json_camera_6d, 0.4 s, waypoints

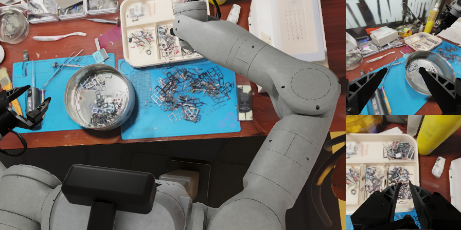R 78 -272 990, 12 -22 97, 99 -8 -14, 25. L -404 -65 924, 48 -63 62, 86 46 -19, 82. Camera 1019, -14 -12 -98
{"right": {"position": [0.078, -0.272, 0.990], "rotation": [-0.112, -0.972, -0.205, 0.986, -0.084, -0.141], "gripper": 0.025}, "left": {"position": [-0.404, -0.065, 0.924], "rotation": [0.164, -0.624, -0.764, 0.864, 0.464, -0.194], "gripper": 0.082}}

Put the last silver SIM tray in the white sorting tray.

{"right": {"position": [0.070, -0.249, 0.940], "rotation": [-0.117, -0.970, -0.215, 0.987, -0.090, -0.133], "gripper": 0.026}, "left": {"position": [-0.404, -0.065, 0.924], "rotation": [0.164, -0.624, -0.764, 0.864, 0.464, -0.194], "gripper": 0.082}}
